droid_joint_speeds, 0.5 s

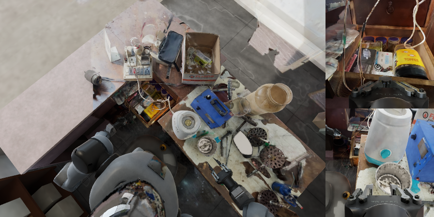R joints -140 23 97 131 32 -11 -55, 270 -233 160, 25 61 -75, 97 -21 15, 37. L joints 104 -78 -46 -73 -17 -28 23, 180 389 -232, 86 -2 -51, -3 -100 0, 0. Camera 196 46 1000, 16 13 -98, 63 -78 0

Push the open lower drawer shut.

[-0.03, -0.18, -0.17, 0.00, -0.04, 0.00, 0.23, 0.65, -0.22, 0.06, 0.14, 0.39, -0.03, -0.19, -0.02, 1.00]
